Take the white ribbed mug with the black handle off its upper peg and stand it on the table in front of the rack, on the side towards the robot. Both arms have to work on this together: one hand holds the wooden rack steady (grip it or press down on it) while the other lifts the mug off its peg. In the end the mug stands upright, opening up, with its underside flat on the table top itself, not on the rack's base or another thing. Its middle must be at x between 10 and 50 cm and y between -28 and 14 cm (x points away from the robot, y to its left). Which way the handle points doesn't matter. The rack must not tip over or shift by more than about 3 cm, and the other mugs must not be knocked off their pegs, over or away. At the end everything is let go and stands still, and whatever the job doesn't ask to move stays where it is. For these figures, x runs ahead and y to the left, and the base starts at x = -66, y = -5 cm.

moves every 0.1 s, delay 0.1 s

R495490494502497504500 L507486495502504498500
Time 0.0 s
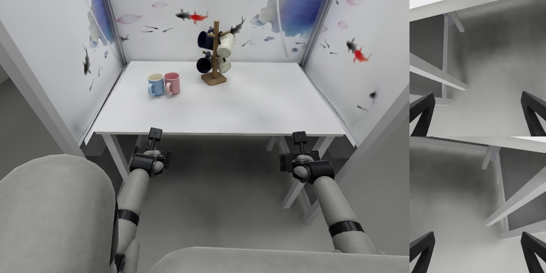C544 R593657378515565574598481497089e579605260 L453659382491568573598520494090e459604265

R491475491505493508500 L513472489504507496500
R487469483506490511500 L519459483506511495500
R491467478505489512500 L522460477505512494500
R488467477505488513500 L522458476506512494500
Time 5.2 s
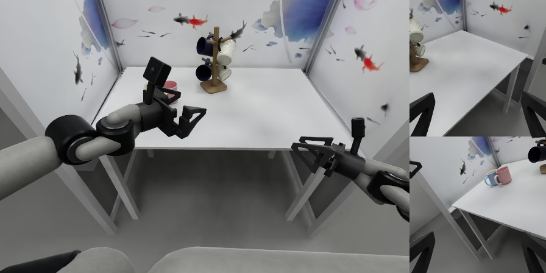C544 R563596341423503564559543569089e588606224 L496571348571520568569501427090e411556245

B519501500
B519501500
B519501500
B519501500
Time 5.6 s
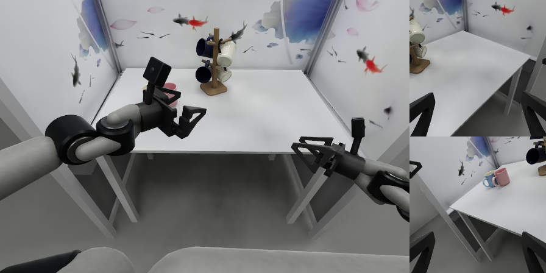C544 R563596341423503564559543569089e588606224 L496571348571520568569501427090e411556245

B519501500
B518501500
B518501500
B518501500
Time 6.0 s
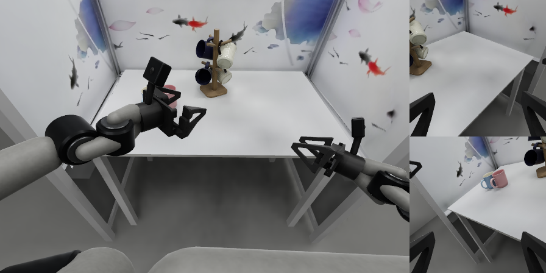C544 R563596341423503564559543569089e588606224 L496571348571520568569501427090e411556245

B519501500
B519501500
B519501500
B519501500
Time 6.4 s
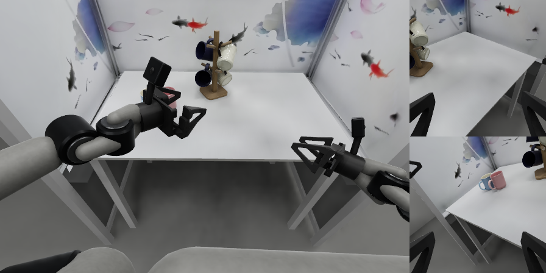C544 R563596341423503564559543569089e588606224 L496571348571520568569501427090e411556245

B519501500
B519501500
B519501500
B519501500
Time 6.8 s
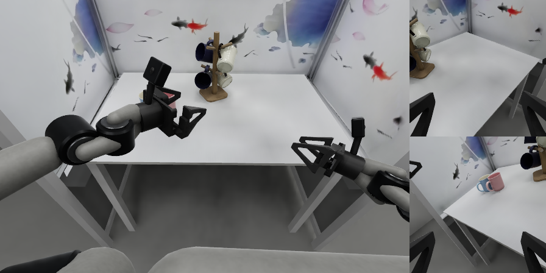C544 R563596341423503564559543569089e588606224 L496571348571520568569501427090e411556245

B519501500
B519501500
B519501500
B519501500
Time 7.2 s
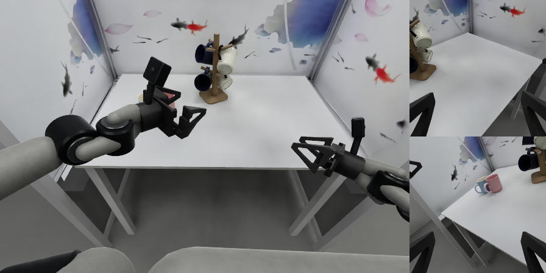C544 R563596341423503564559543569089e588606224 L496571348571520568569501427090e411556245

B519501500
B519501500
B519501500
B519501500
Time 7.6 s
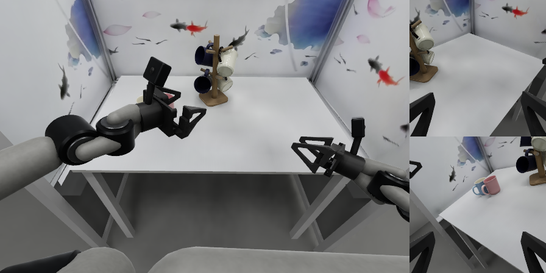C544 R563596341423503564559543569089e588606224 L496571348571520568569501427090e411556245

B519501500
B519501500
B519501500
B519501500
